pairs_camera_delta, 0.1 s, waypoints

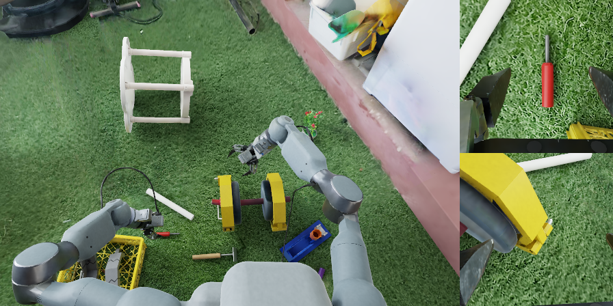R 21 60 1311, -59 50 64, -61 -79 5, 100. L -299 331 1331, 35 38 85, 6 90 -43, 70. Camera 1472, -1 -43 -90

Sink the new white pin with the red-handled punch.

R: position x=+0 y=+0 z=+0 rotation rx=-0.3 ry=-0.1 rz=+0.4 grip=+1 | L: position x=-7 y=+14 z=+26 rotation rx=-0.1 ry=-0.1 rz=+0.0 grip=-28
